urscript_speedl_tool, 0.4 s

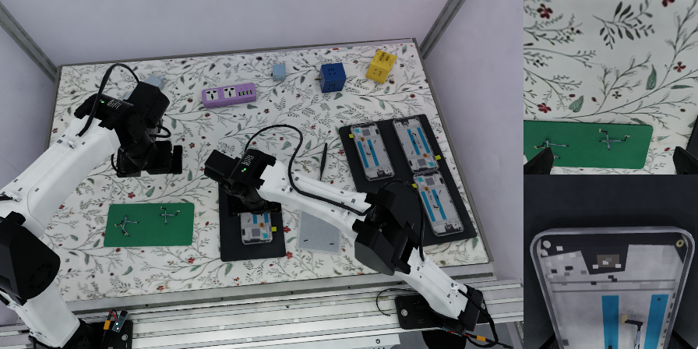R -21 772 206, 0 100 -1, 100 0 10, 76. L -246 690 273, 0 100 -1, 100 0 7, 92. Camera 790, 0 93 36, 100 0 0

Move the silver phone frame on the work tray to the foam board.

speedl(in_tool([-0.022, 0.070, -0.084, 0.00, 0.01, 0.01]), a=5) # right
rq_move(70) # right
speedl(in_tool([0.000, 0.000, 0.000, 0.00, 0.00, 0.00]), a=5) # left
rq_move(0) # left
